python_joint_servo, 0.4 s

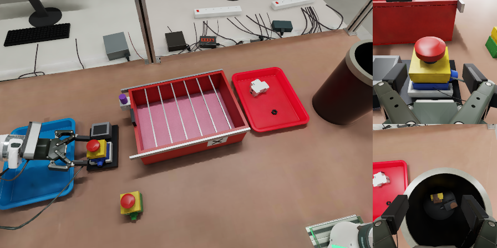R joints -115 72 114 -126 -74 110 25, 543 -770 358, 50 -6 -87, -11 -99 0, 82. L joints -6 29 6 -125 -77 109 152, 491 290 88, -7 -90 -44, -100 7 1, 83. Camera 143 -7 790, 47 -10 -88, -22 -98 -1
right.servo_j([-2.013, 1.262, 1.993, -2.200, -1.292, 1.915, 0.435])
right.gripper.move(0.082)
left.servo_j([-0.099, 0.508, 0.098, -2.183, -1.341, 1.909, 2.648])
left.gripper.move(0.083)

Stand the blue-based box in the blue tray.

right.gripper.move(0.083)
left.servo_j([-0.073, 0.582, 0.071, -2.133, -1.356, 1.911, 2.682])
left.gripper.move(0.076)
